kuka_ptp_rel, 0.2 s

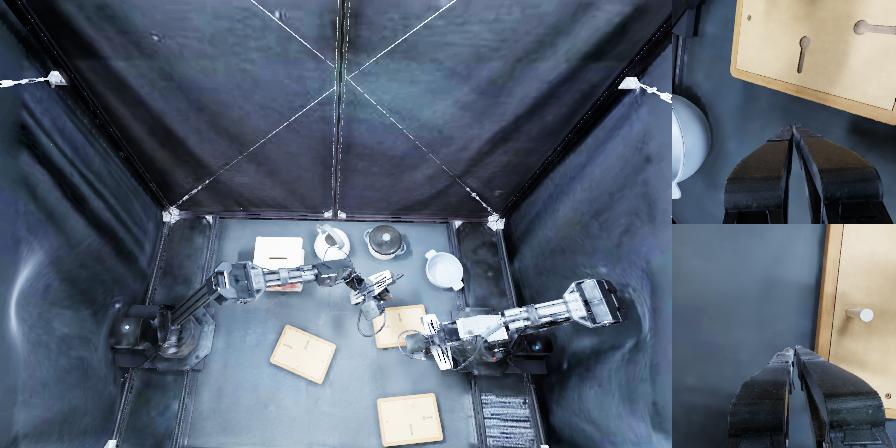R joints 7 -33 67 3 34 -8, -35 -259 55, -7 36 -93, 98 22 1, 0. L joints 18 42 -23 146 -38 -66, 117 -176 66, -17 -66 -74, -30 75 -60, 0. Camera -215 15 1235, 45 -2 -89, 1 -100 2

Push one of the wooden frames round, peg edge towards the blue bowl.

R: PTP_REL {A1 0.15, A2 3.67, A3 1.47, A4 0.50, A5 -5.07, A6 -0.45}
L: PTP_REL {A1 0.12, A2 1.23, A3 0.47, A4 -1.60, A5 1.21, A6 2.06}
